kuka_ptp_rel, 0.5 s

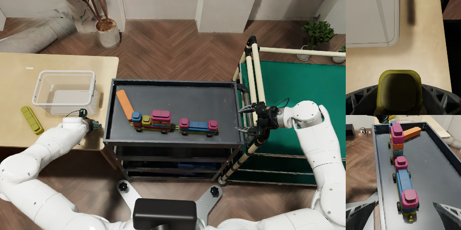R joints 22 -18 -31 -76 62 0 73, 459 -284 295, 19 77 -61, 98 -20 4, 67. L joints -3 -29 43 -78 -115 20 13, 517 407 43, 49 1 -87, 4 -100 1, 42. Camera 8 -3 1199, 45 0 -89, 4 -100 3

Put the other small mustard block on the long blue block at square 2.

R: GRIP(67.7)
L: PTP_REL {A1 -13.85, A2 11.80, A3 -5.84, A4 -13.19, A5 18.56, A6 18.93, A7 -12.89}
L: GRIP(0.0)
